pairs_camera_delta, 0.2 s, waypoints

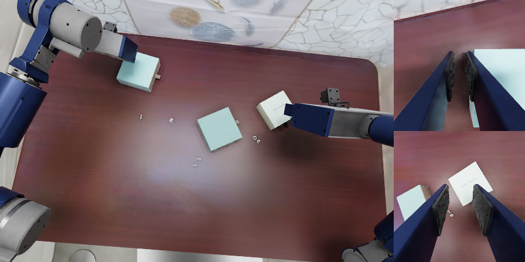R 231 -48 507, -24 -23 94, 97 4 25, 29. L -216 -220 617, 5 -14 99, 96 29 -1, 13. Camera 607, 4 -18 -98

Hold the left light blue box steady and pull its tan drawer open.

R: position x=-98 y=-22 z=+10 rotation rx=+6.9 ry=-1.9 rz=-19.9 grip=-1 | L: position x=+37 y=-1 z=+0 rotation rx=-0.6 ry=+2.7 rz=+12.7 grip=-1
